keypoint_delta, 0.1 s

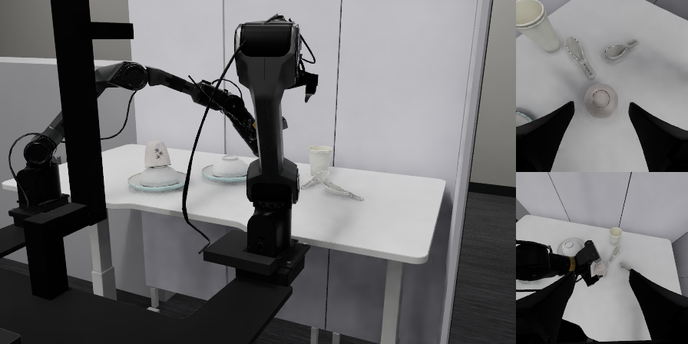R 73 138 1196, 9 62 78, 99 3 -14, 87. L 58 350 1294, 57 81 15, 25 1 -97, 85. Camera 426, 0 27 96, 100 -1 0

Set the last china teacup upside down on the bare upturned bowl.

R500500500495500501504500500 L512520506497500503499500495
